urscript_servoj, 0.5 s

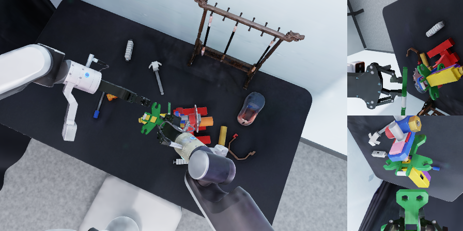R joints 115 45 -112 -105 -118 -26 -31, 441 7 305, 25 63 -73, -94 -3 -35, 19. L joints -96 58 89 -97 17 -44 -27, 464 75 350, 24 -77 -59, 18 63 -76, 20. Camera 321 -96 1029, 21 11 -97, 48 -88 0
servoj([2.0032, 0.7810, -1.9467, -1.8406, -2.0609, -0.4552, -0.5418]) # right
rq_move(184) # right
servoj([-1.6747, 1.0063, 1.5496, -1.7002, 0.3041, -0.7726, -0.4681]) # left
rq_move(182) # left

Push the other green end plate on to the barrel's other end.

servoj([2.0013, 0.7777, -1.9420, -1.8350, -2.0621, -0.4548, -0.5403]) # right
rq_move(255) # right
servoj([-1.6722, 0.9770, 1.5332, -1.6933, 0.3915, -0.7972, -0.4244]) # left
rq_move(181) # left
